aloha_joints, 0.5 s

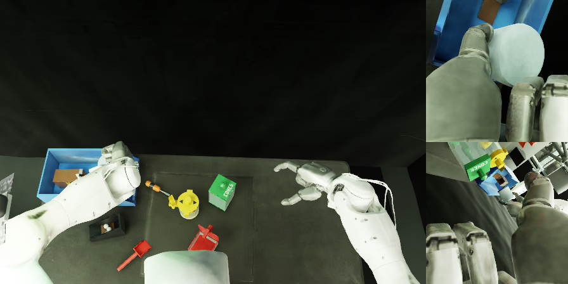R joints 87 -74 4 86 -81 18 25, 474 -270 254, -8 64 -76, -99 -11 1, 93, tips -68 -41 197, -70 -151 196, -28 -80 96, -7 -84 89, 10 -90 78. L joints 107 -41 -30 86 -121 39 -19, 570 314 199, 18 76 -63, 97 -24 -1, 67, tips -52 56 198, -52 138 198, -26 77 97, -6 78 93, 13 85 83. Camera 68 -38 1311, 47 0 -88, 1 -100 1
[1.860, -0.722, -0.527, 1.496, -2.114, 0.687, -0.323, 0.68, -0.052, 0.056, 0.198, -0.052, 0.138, 0.198, -0.026, 0.077, 0.097, -0.006, 0.078, 0.093, 0.013, 0.085, 0.083, 1.510, -1.284, 0.067, 1.495, -1.422, 0.305, 0.436, 0.98, -0.068, -0.041, 0.197, -0.070, -0.151, 0.196, -0.028, -0.080, 0.096, -0.007, -0.084, 0.089, 0.010, -0.090, 0.078]

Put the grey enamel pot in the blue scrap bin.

[1.641, -0.590, -0.564, 1.288, -2.149, 0.568, -0.453, 0.56, -0.052, 0.055, 0.198, -0.052, 0.138, 0.198, -0.026, 0.077, 0.097, -0.006, 0.078, 0.093, 0.013, 0.085, 0.083, 1.510, -1.284, 0.067, 1.495, -1.422, 0.306, 0.436, 1.00, -0.068, -0.041, 0.197, -0.070, -0.151, 0.196, -0.028, -0.080, 0.096, -0.007, -0.084, 0.089, 0.010, -0.090, 0.078]
